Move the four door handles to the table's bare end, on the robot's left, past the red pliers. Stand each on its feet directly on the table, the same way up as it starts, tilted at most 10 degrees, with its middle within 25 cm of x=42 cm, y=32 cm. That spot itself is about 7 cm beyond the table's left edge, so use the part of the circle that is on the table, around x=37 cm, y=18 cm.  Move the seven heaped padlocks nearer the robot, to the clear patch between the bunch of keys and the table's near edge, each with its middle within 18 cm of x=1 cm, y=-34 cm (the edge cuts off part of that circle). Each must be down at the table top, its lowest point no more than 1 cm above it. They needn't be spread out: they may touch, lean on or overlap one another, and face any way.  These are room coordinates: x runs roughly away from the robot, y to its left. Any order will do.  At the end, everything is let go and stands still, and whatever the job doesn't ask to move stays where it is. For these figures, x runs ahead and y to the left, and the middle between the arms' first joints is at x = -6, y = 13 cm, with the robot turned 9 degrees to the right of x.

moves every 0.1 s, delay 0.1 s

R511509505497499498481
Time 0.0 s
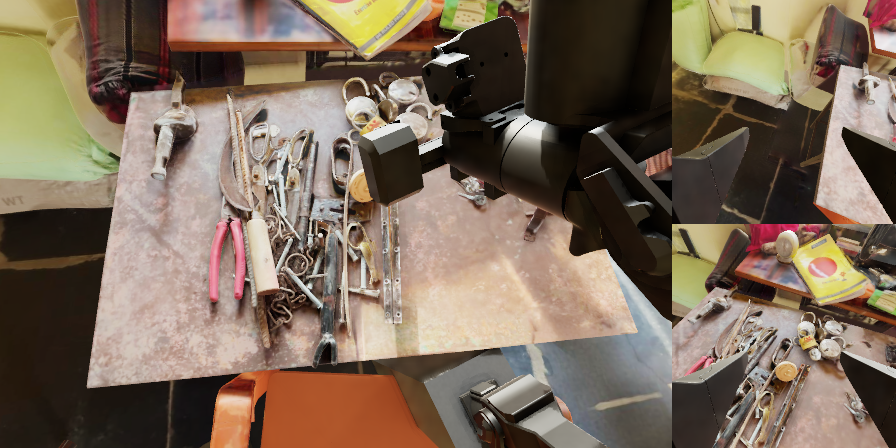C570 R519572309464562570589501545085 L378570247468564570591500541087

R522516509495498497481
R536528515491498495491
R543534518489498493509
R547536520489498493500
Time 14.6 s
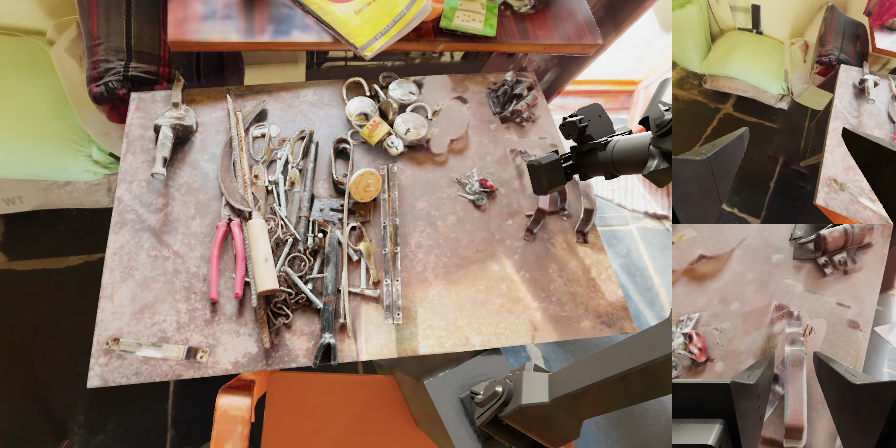C570 R597635332480588542592502538018 L378570247468564570591500541087

R499500500500500500479
R500501499500500500487
R500500500500500500487
R500499500500500500487
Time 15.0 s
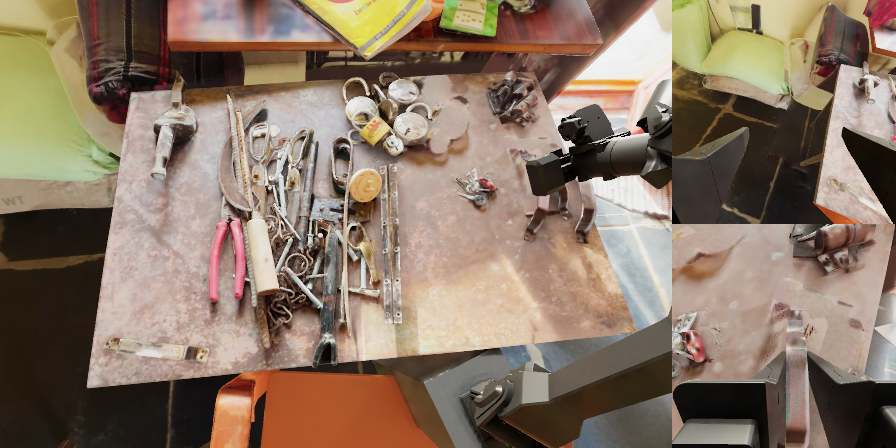C570 R598634332480588542592502538014 L378570247468564570591500541087

R500485500
R500470500
R500463500
R500467500
R500481500
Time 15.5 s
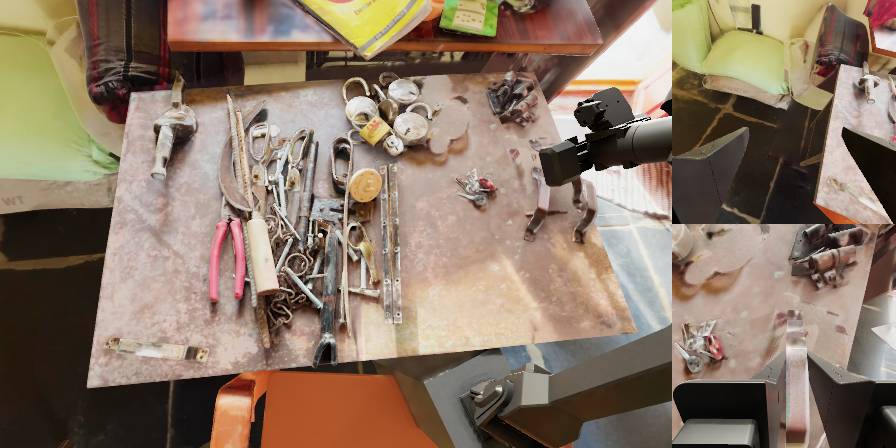C570 R598622332481588542592502538014 L378570247468564570591500541087

R500494500
hold
hold
hold
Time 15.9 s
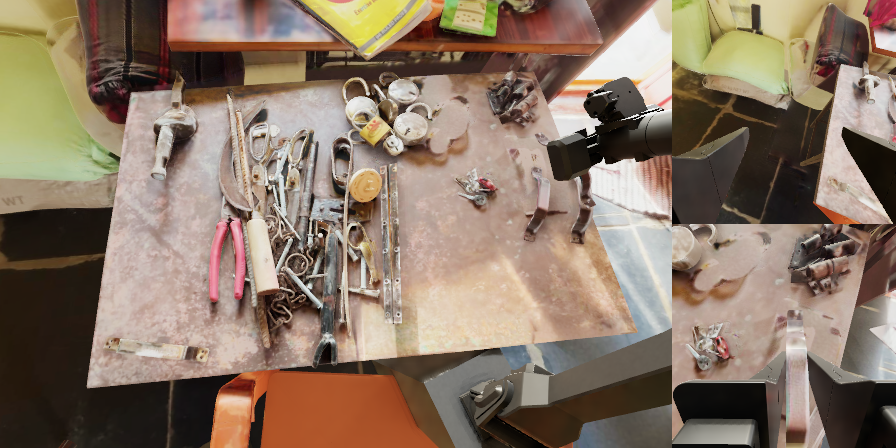C570 R598621332481588543592502538014 L378570247468564570591500541087

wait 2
R485496494500498500490
R470492489500496500490
R452487482500493500490
R443484478500492500490
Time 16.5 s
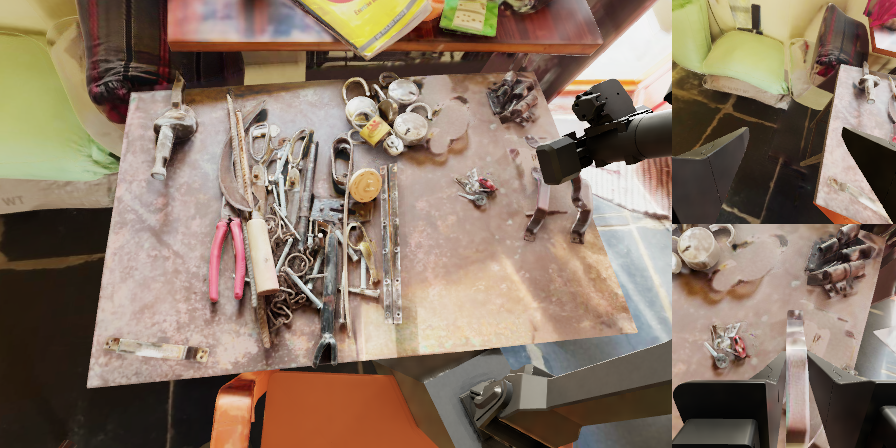C570 R584617327478588541589502545014 L378570247468564570591500541087

R437484477500492500490
R437486476500492501490
R437489475500492500490
R436492475500492500490
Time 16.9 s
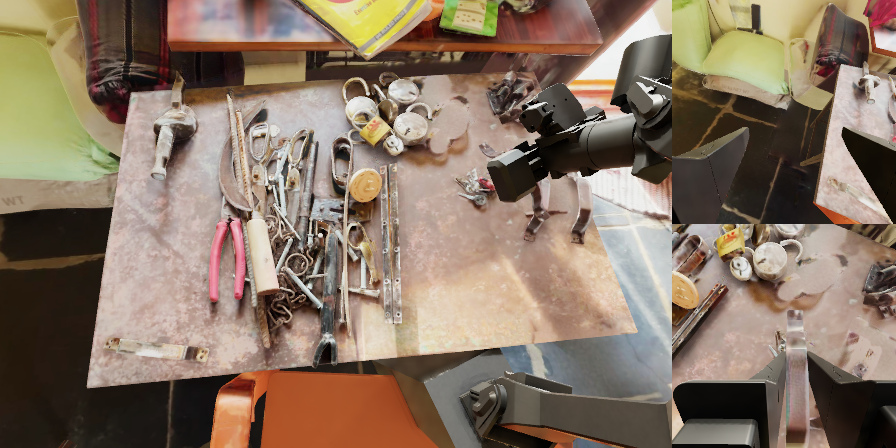C570 R562612319473588539584502554014 L378570247468564570591500541087

R436494475500491500490
R436497475499491500490
R436499475500492500490
R436499475500492500490
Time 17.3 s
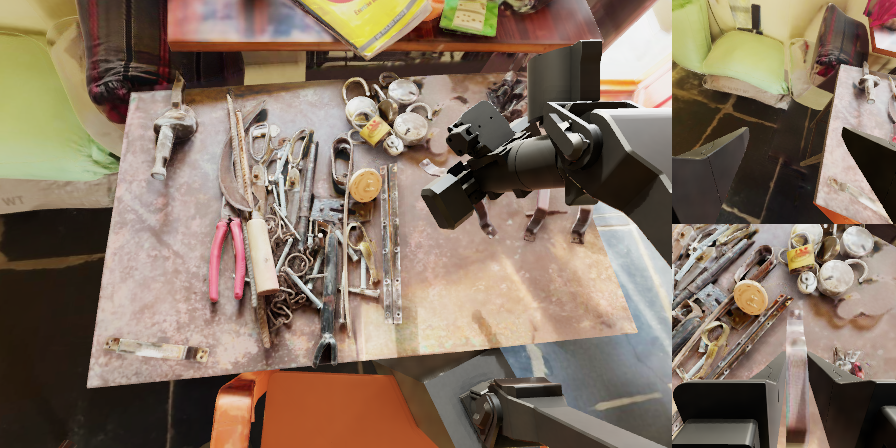C570 R536611309469589535577502563014 L378570247468564570591500541087

R437500475500492501490
R436499475500492501490
R436500475500492500490
R436499475500491500490
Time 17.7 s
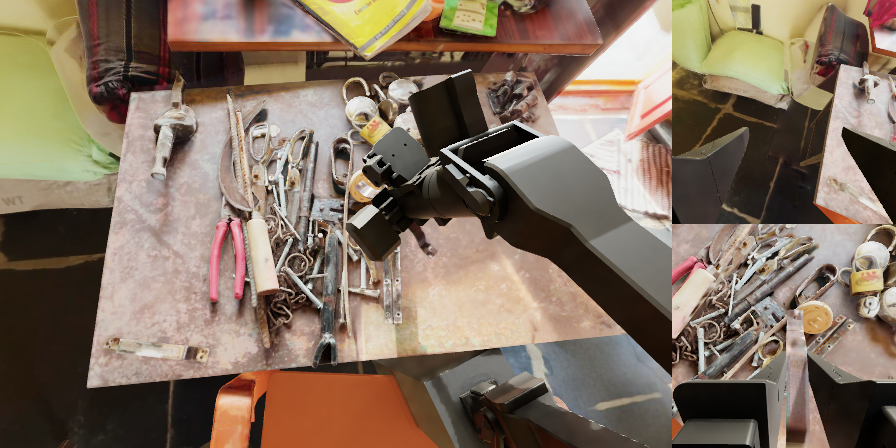C570 R510611299465588531569502572014 L378570247468564570591500541087

R436500476501491500490
R436499476500492500490
R436499476500492500490
R436499476500492501490
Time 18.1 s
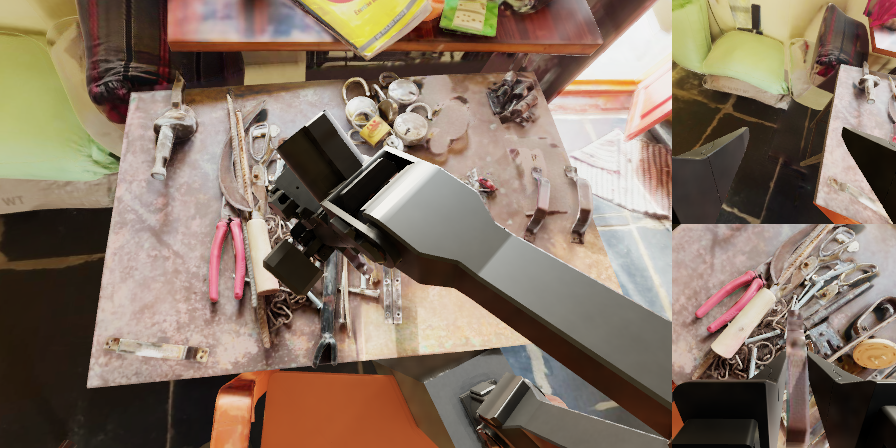C570 R484611289462588526560502580014 L378570247468564570591500541087

R436500475500492500490
R435500475500492501490
R436502475500492500490
R436504476500492500490
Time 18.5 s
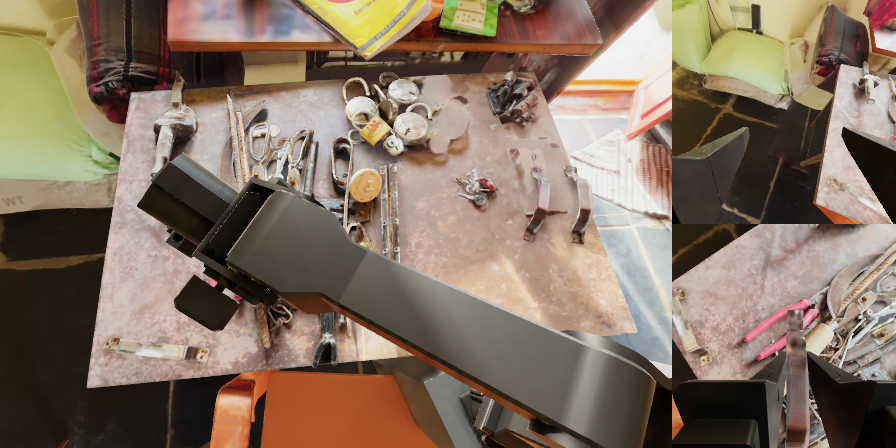C570 R458612279458588521550503587014 L378570247468564570591500541087

R436508476501491500490
R437510476501491501490
R439514477500491501490
R441517477500492500490
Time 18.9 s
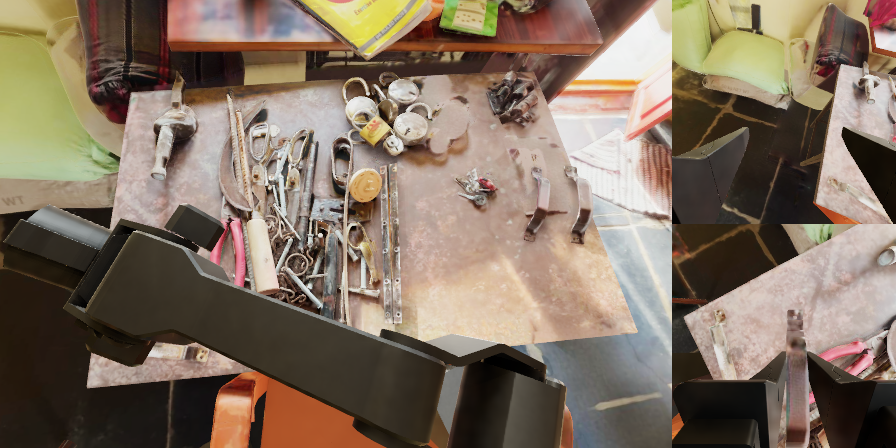C570 R433616270456588517539502592014 L378570247468564570591500541087

R455525483500494500490
R468532488500496500490
R484531495
R493526498
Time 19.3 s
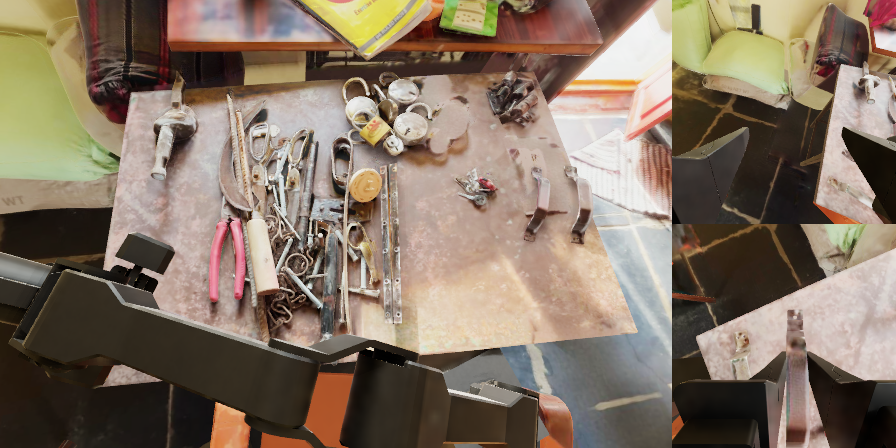C570 R420629265456589514533502594014 L378570247468564570591500541087

R498519499
R499515500
R500507500
R500502500
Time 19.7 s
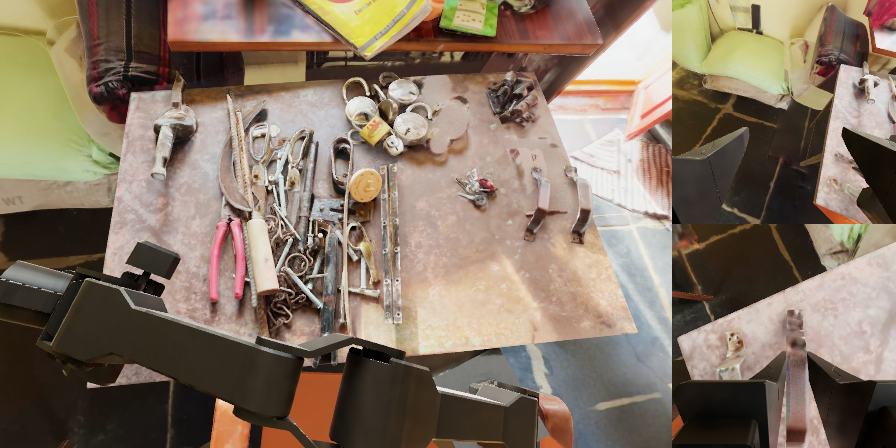C570 R419635264456589514533502594014 L378570247468564570591500541087

hold
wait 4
R500499500500500500523
R500501500500500500523
R499499500500500500521
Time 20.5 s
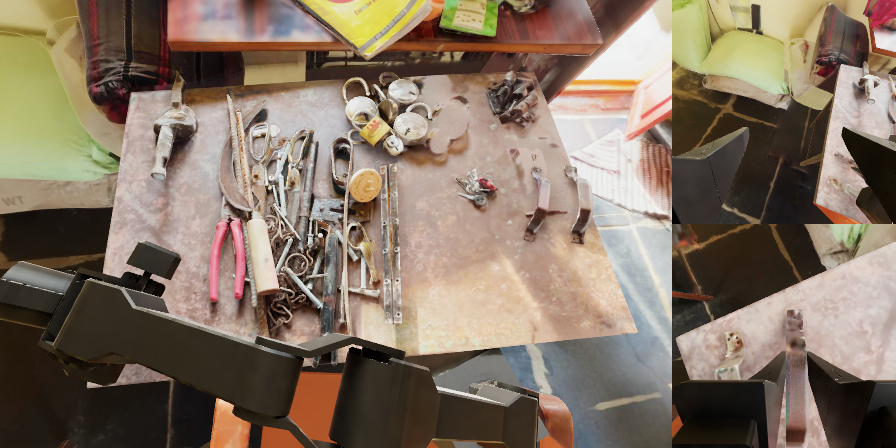C570 R419634265455588514533502594037 L378570247468564570591500541087

hold
hold
hold
hold
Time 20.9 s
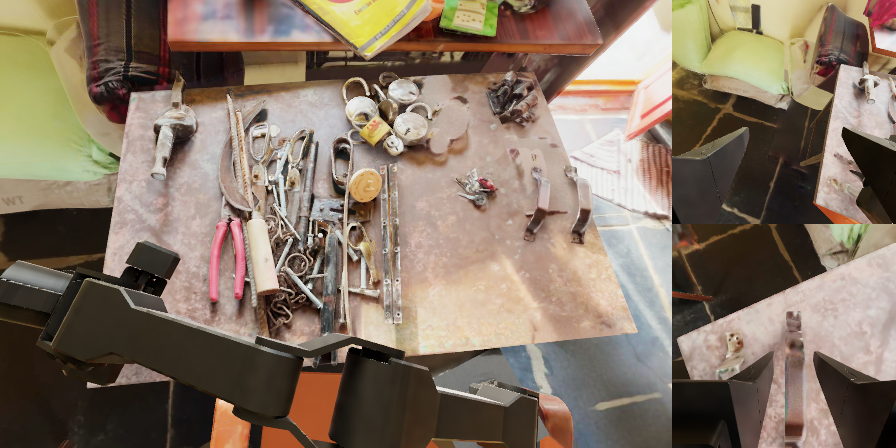C570 R419634265456589514533502594035 L378570247468564570591500541087

hold
R501485500
R501467500
R520461505500505501500
R539463511500510501500
R555479517500514500500
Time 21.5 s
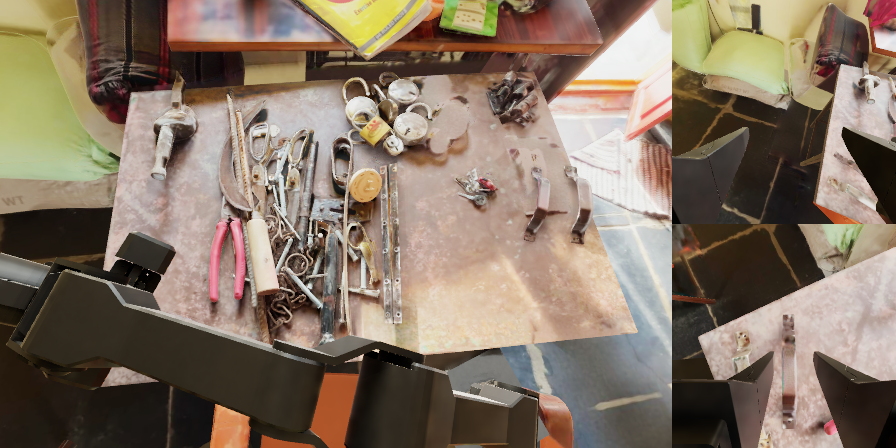C570 R429620267457588518541502591035 L378570247468564570591500541087

R561488520500516500500
R565496520500517500500
R566496520500517500500
R565497519500516500500
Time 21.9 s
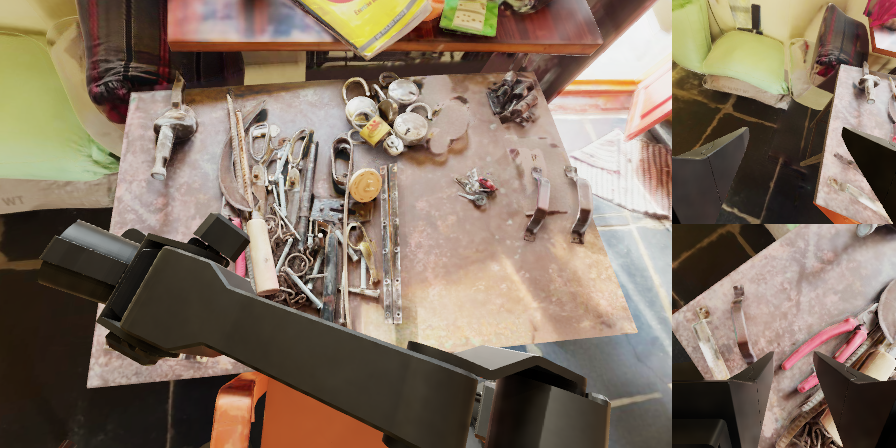C570 R455617275462588528561502579035 L378570247468564570591500541087

R565498519500516500500
R565499519500516500500
R565499520500516500500
R564500519500515500500
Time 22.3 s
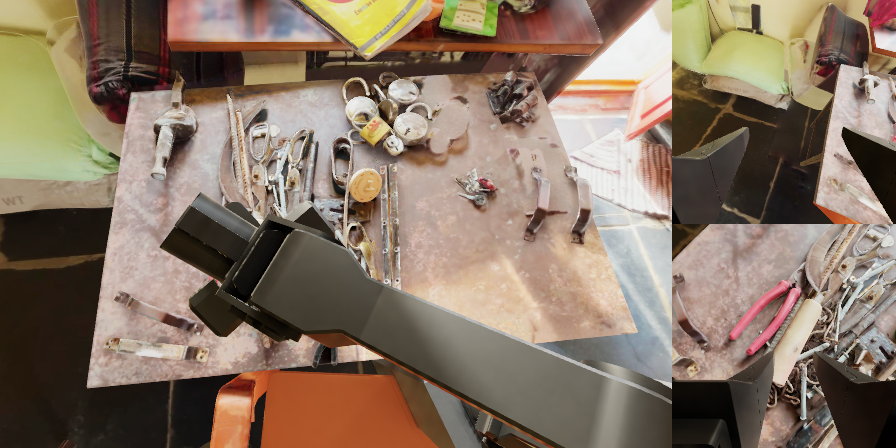C570 R481616283469588535577502564035 L378570247468564570591500541087

R565501519500516500500
R565501519499516500500
R565499519500516500500
R565500519500516499500
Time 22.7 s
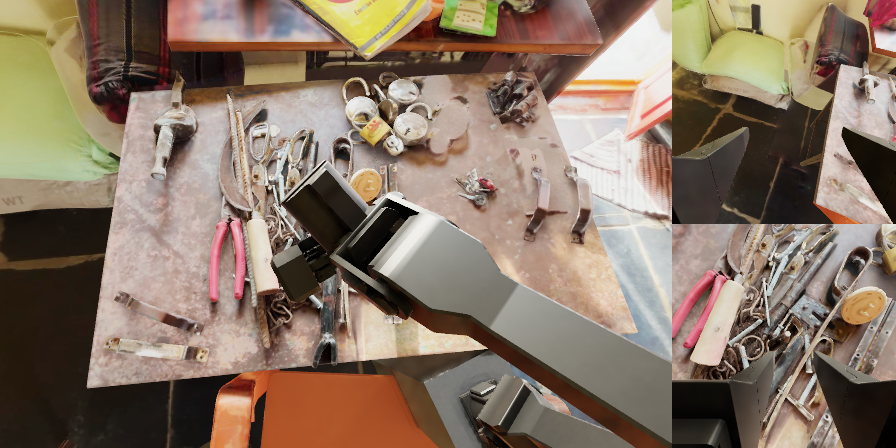C570 R504615290476588541589502546035 L378570247468564570591500541087

R565500519500516500500
R565500519500516500500
R564500518500516500500
R564500519500516500500
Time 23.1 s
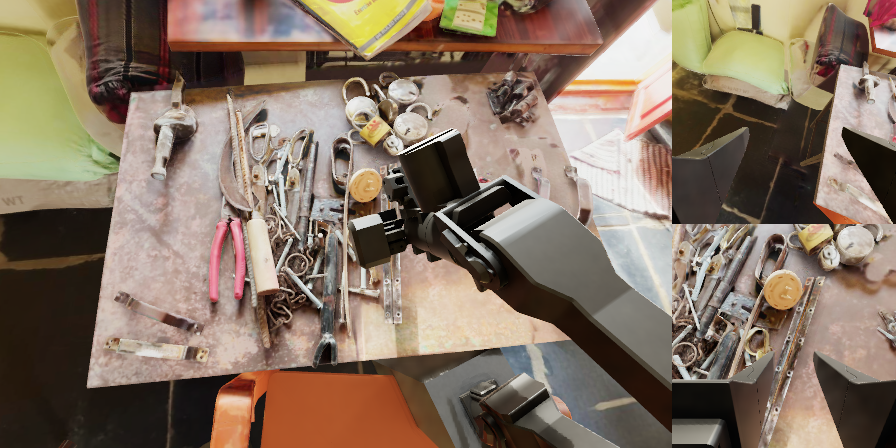C570 R530615297486588546597502525035 L378570247468564570591500541087

R565500519499516500500
R565501519500516500500
R564502519500516500500
R564505519500516500500
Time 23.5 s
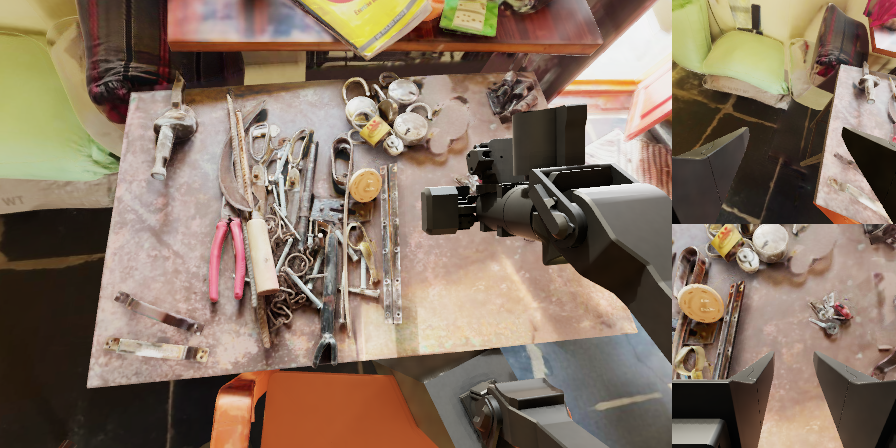C570 R556616305498588547600502502035 L378570247468564570591500541087

R564505520500516500500
R561507519501515500500
R558509518501514500500
R549510514500512500500
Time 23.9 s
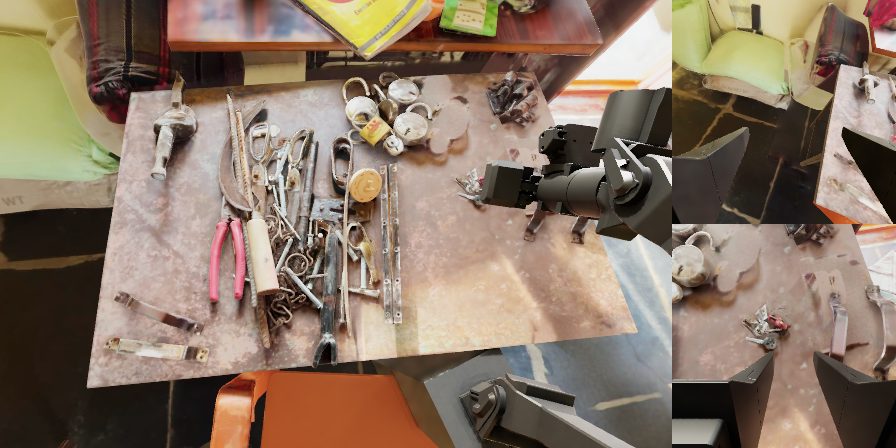C570 R583620313508588546598502479035 L378570247468564570591500541087

R540507513500509500500
R528505509500506500500
R520505506500505500500
R510502504
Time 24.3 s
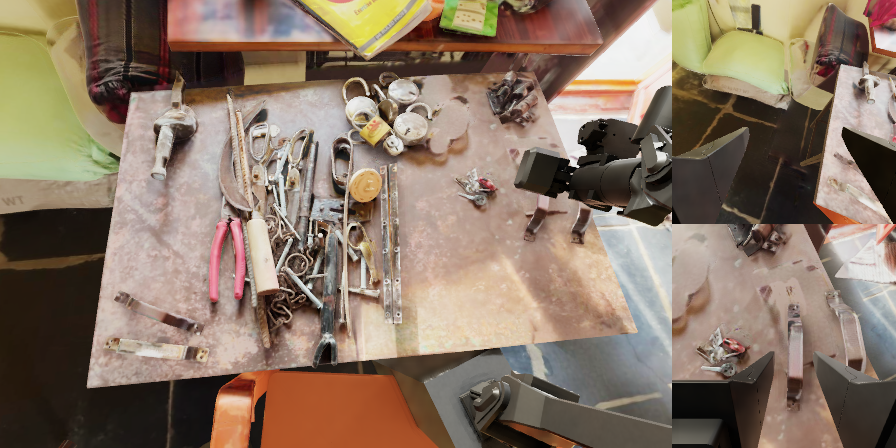C570 R593622316512588545596502471035 L378570247468564570591500541087

R503499502
hold
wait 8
R499512501
R499522502500501500500
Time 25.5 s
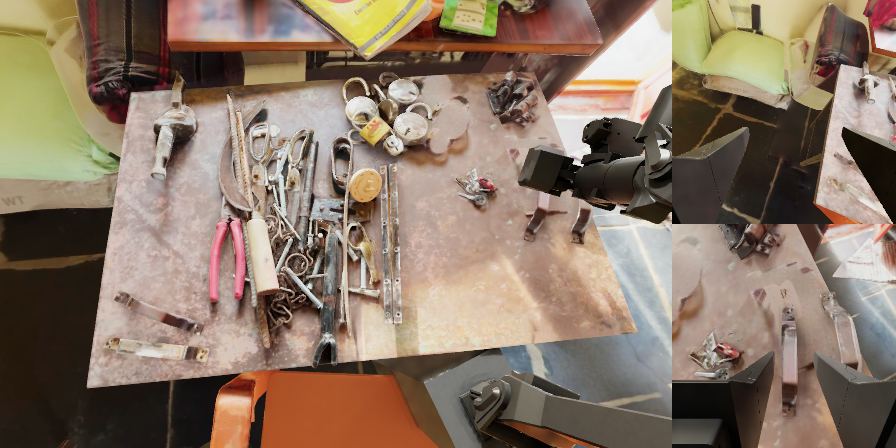C570 R594623316513588545595502470035 L378570247468564570591500541087

R500527500
R500523500
R500518500
R500514500
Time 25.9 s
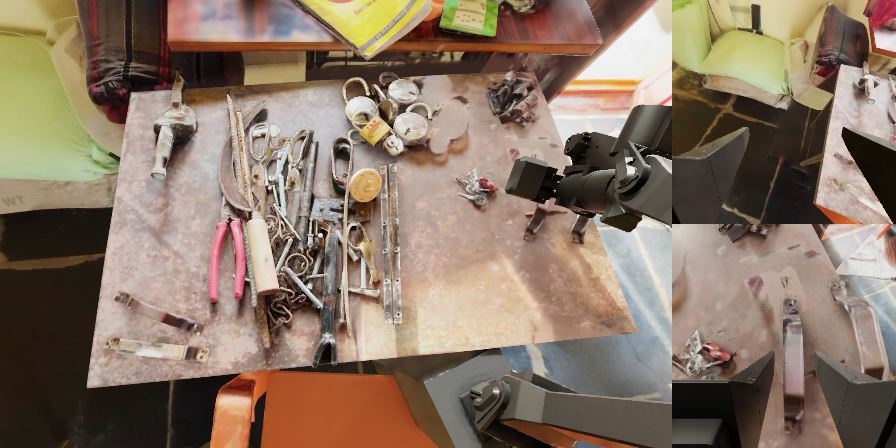C570 R593633317513588545595502469035 L378570247468564570591500541087

R501507500500500500465
R501503500500500500465
R500500500500500500479
R500500500500501500486
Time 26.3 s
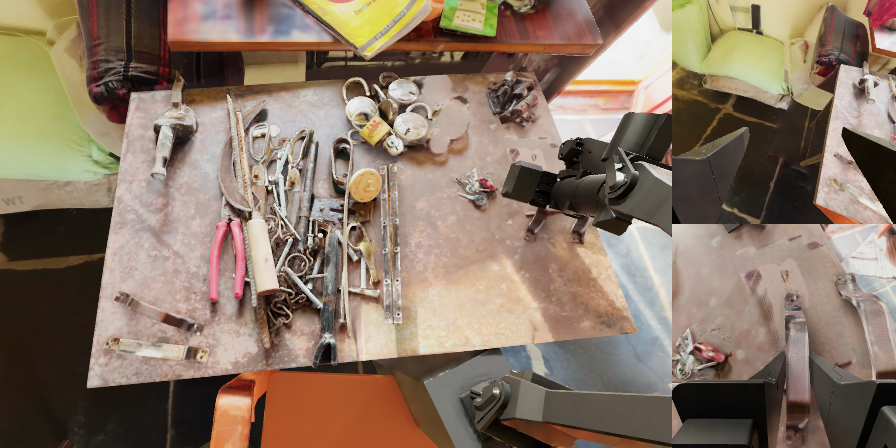C570 R593634317512588545595502469015 L378570247468564570591500541087

R500501499500501500486
R501500500500500500486
R500485500
R500469500
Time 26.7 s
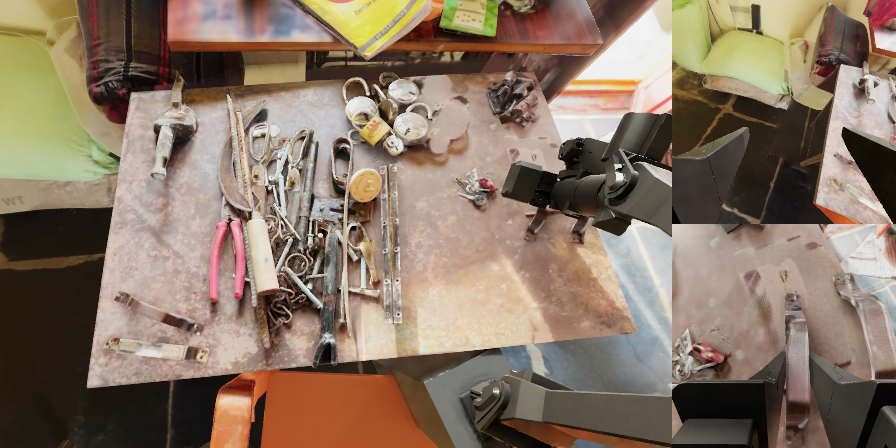C570 R594633316513589544595502469015 L378570247468564570591500541087

R500464500
R500467500
R500481500
R500493500
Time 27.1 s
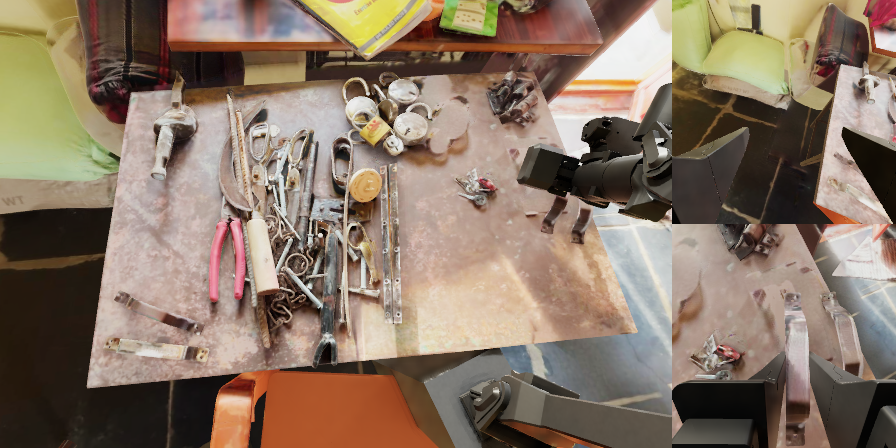C570 R594621317513588545595502469015 L378570247468564570591500541087

hold
hold
R484496497500497500490
R468491493500493500490
R450486488500489500490
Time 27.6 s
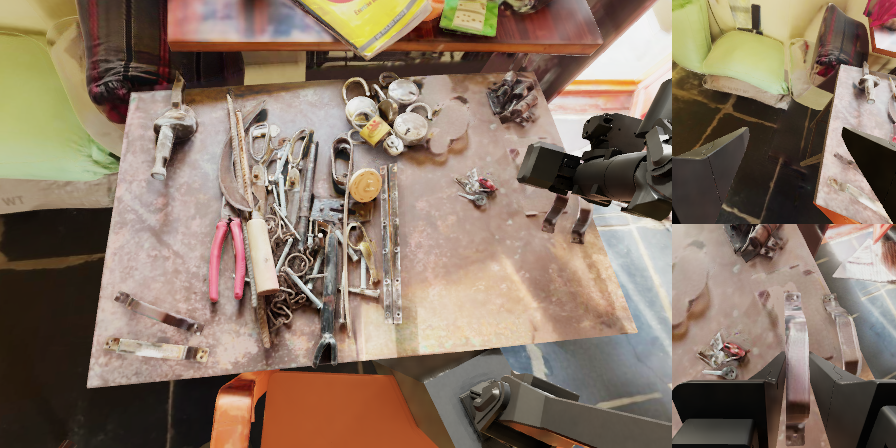C570 R588619315511589545596502474015 L378570247468564570591500541087

R441483486501486500490
R436484484500486500490
R434487484500485500490
R434490484500485500490
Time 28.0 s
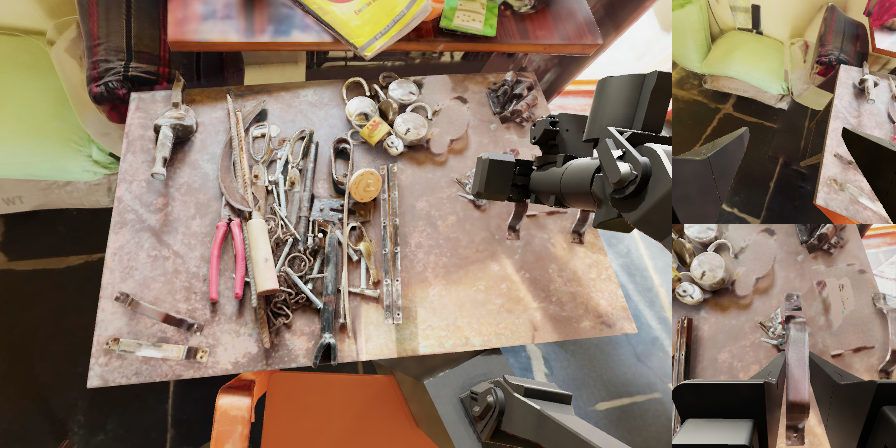C570 R563613310502588547600502493015 L378570247468564570591500541087

R434492484500485500490
R433495483500485500490
R433497483500485500490
R433499484500485501490
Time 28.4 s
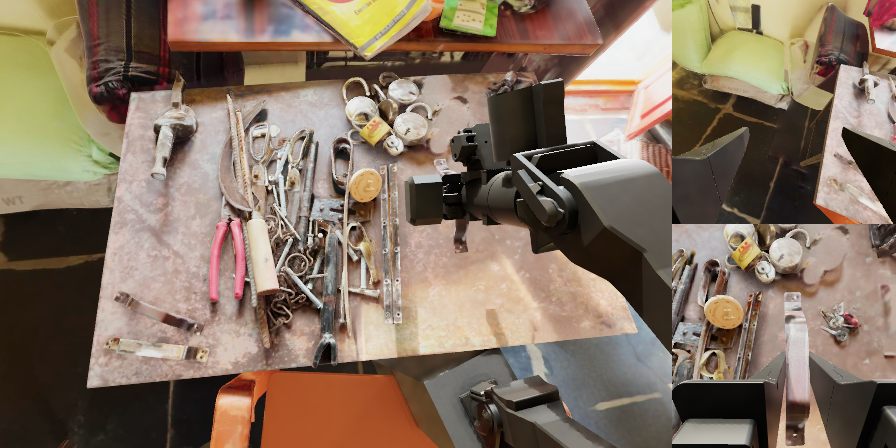C570 R536610303492588546599502515015 L378570247468564570591500541087

R433499485500485500490
R433500484500485500490
R432499484501485500490
R433500484500485500490
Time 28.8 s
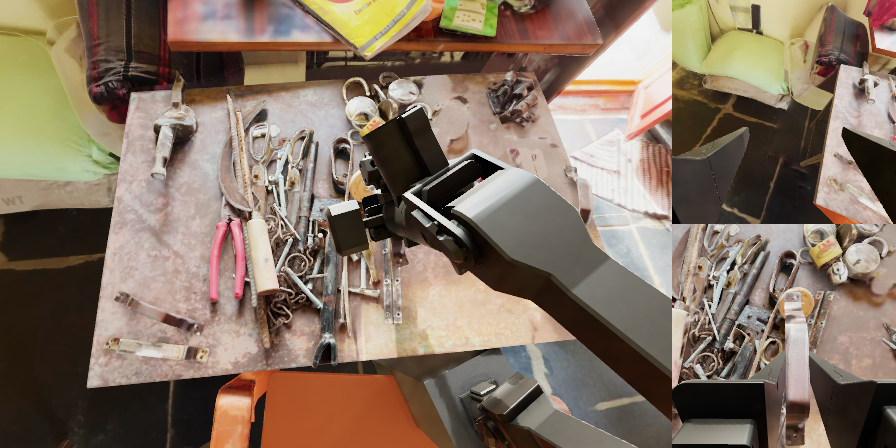C570 R510610297482588543594501535015 L378570247468564570591500541087

R433499484500485501490
R433500485500485501490
R433500484500485500490
R433500484500485500490
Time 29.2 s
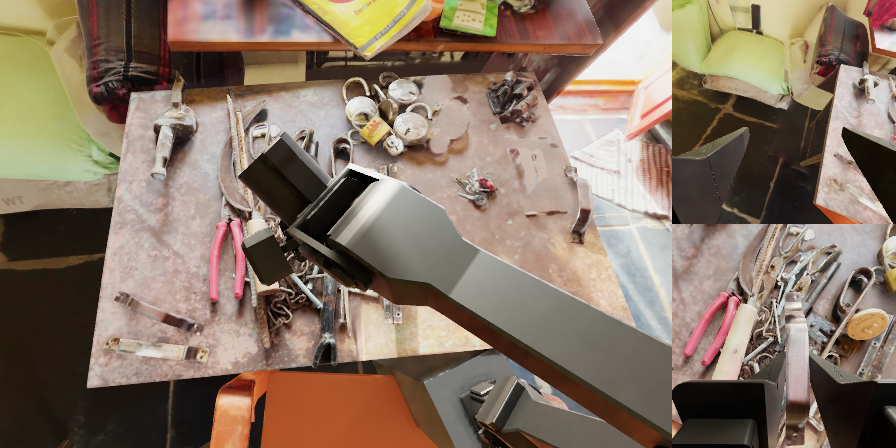C570 R480611290472588538582502557015 L378570247468564570591500541087

R433500484500485500490
R433503484500486500490
R433504483500486500490
R434508483500485500490
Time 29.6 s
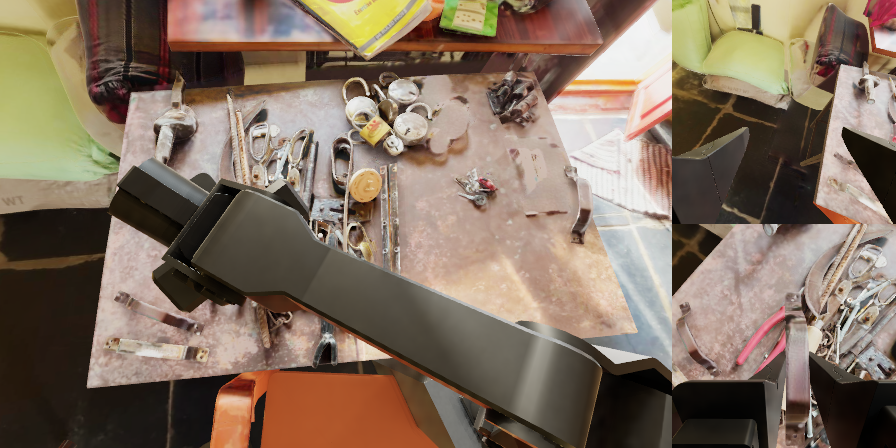C570 R456612284466588533572502570015 L378570247468564570591500541087

R434510483500484501490
R436515484500484501490
R439519484500484500490
R454526489500488500490
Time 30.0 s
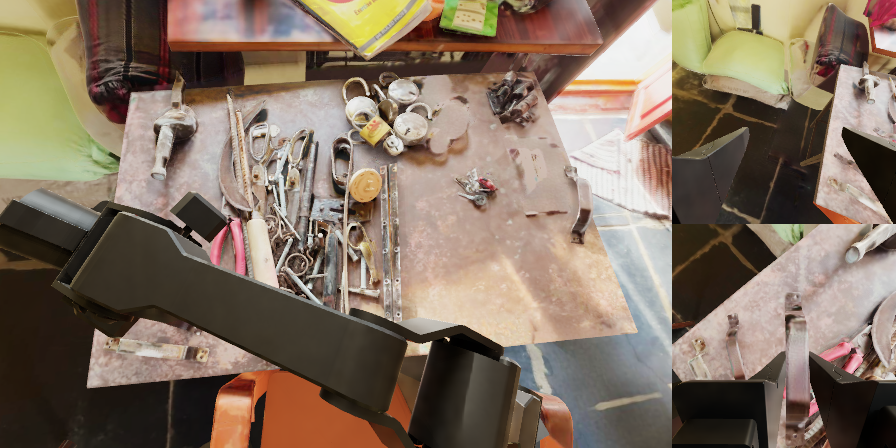C570 R431618278460588524555502584015 L378570247468564570591500541087

R467532492500492500490
R483531497500497500490
R493527499
R498519500
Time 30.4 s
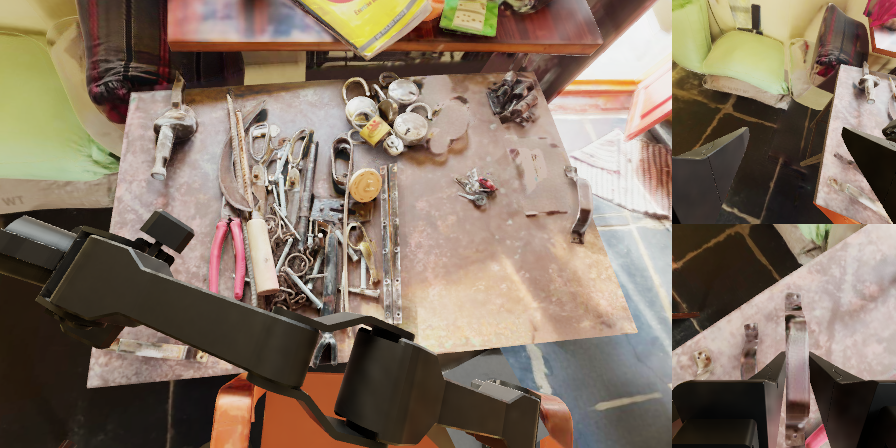C570 R423630276458588521549502587015 L378570247468564570591500541087

R500516499
R500508499
R500502500
hold
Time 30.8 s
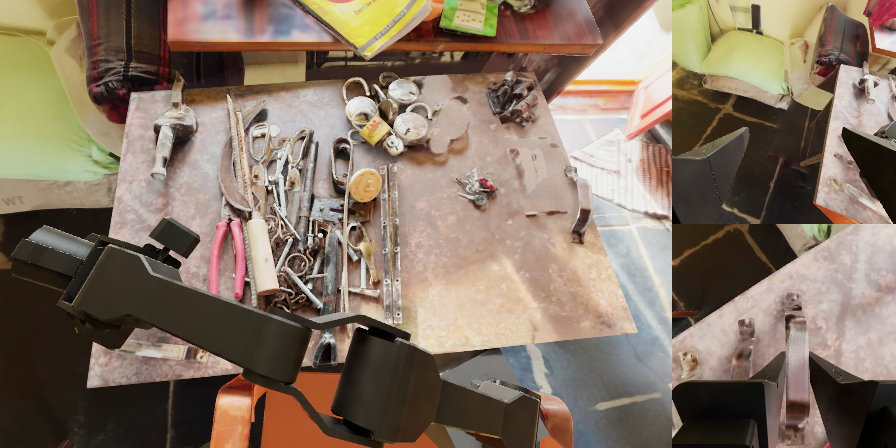C570 R423635276458588521549502587015 L378570247468564570591500541087

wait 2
R500500500500500500522
R499500499500500500522
R500499500500500500521
hold
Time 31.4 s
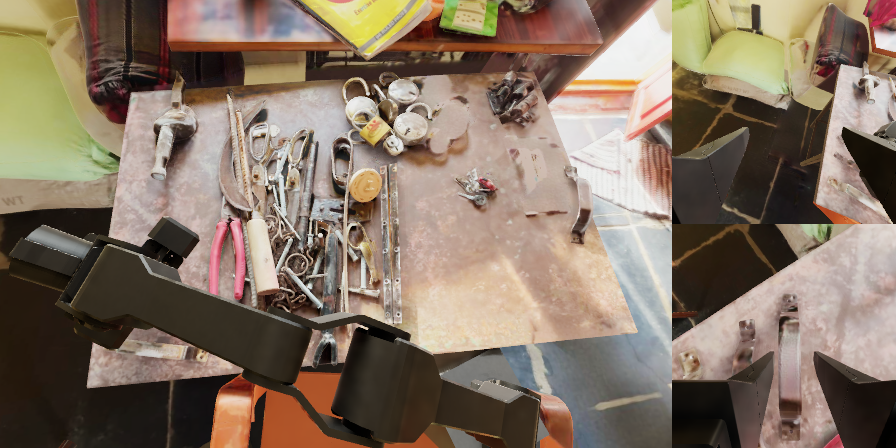C570 R422634276458588521549502587038 L378570247468564570591500541087

hold
hold
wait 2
R501485499
R501468501
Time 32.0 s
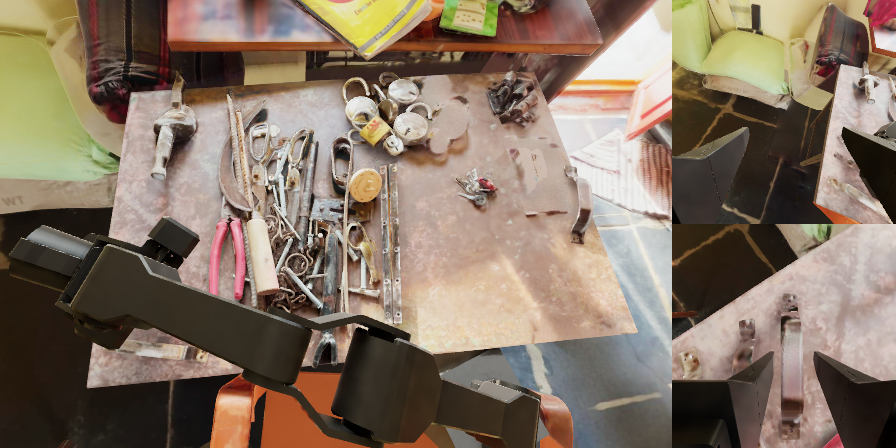C570 R423633276459589521549502587036 L378570247468564570591500541087

R519461504501503501500
R539463509501507501500
R556478513501511500500
R563489514501512500500
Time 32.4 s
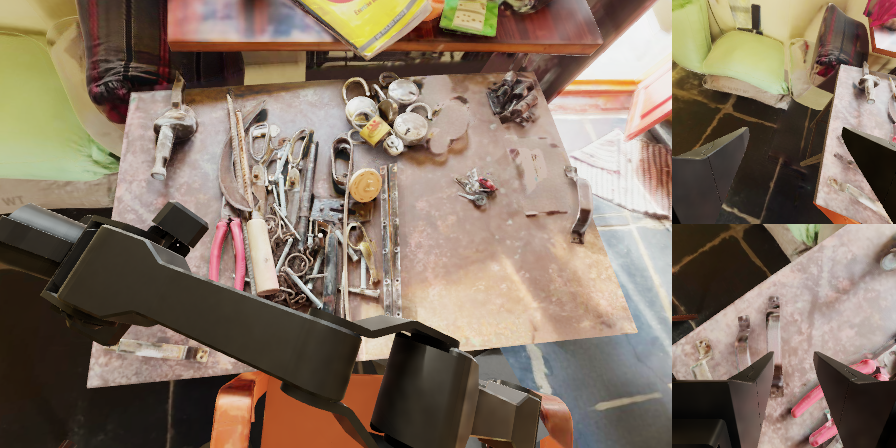C570 R436619279460588525556501583036 L378570247468564570591500541087

R566496515501512500500
R566496515501512501500
R566497515501512501500
R565497514501512501500
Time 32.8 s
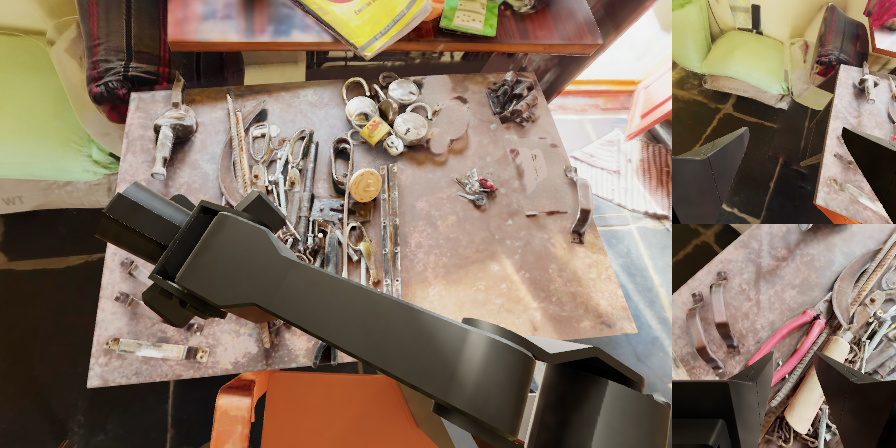C570 R462617284464587533569501573036 L378570247468564570591500541087

R566497515501512501500
R566499515501512500500
R565499515501512500500
R565499514501511501500
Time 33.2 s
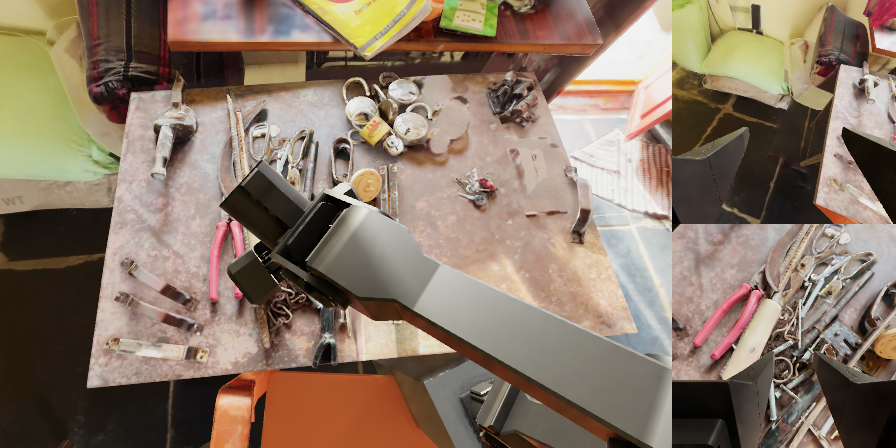C570 R489616290470587540580500560036 L378570247468564570591500541086

R565500514501511501500
R566500515501512500500
R565499514501512500500
R565500514501512501500
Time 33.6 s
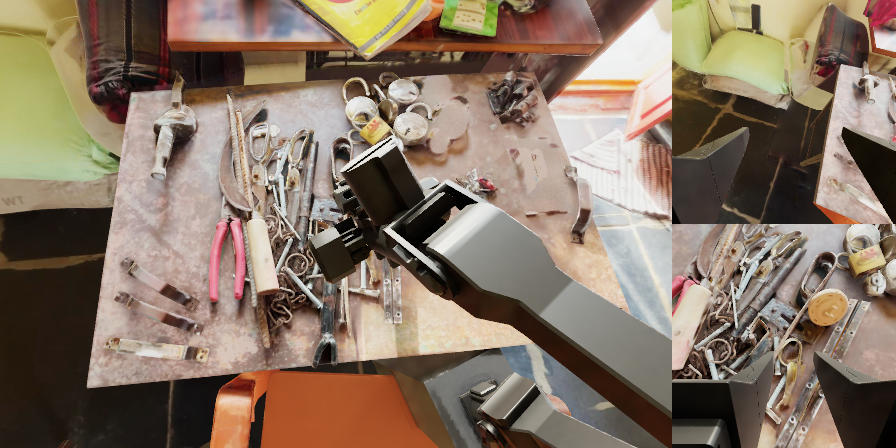C570 R515615296477586546589500545036 L378570247468564570591500541086

R566500514501511501500
R566500514501511500500
R565499514501511500500
R565500514501512501500
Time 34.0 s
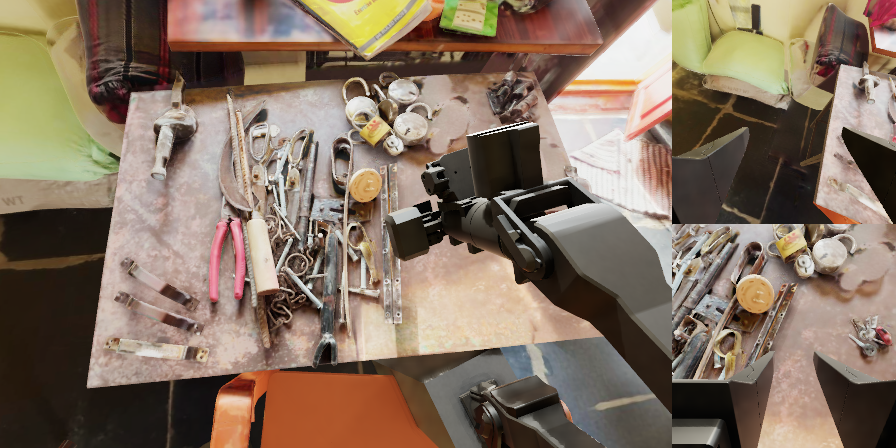C570 R542615302484585550595500530036 L378570247468564570591500541086

R565500514501512501500
R566501514501511500500
R566501515501511500500
R565502514501512500500
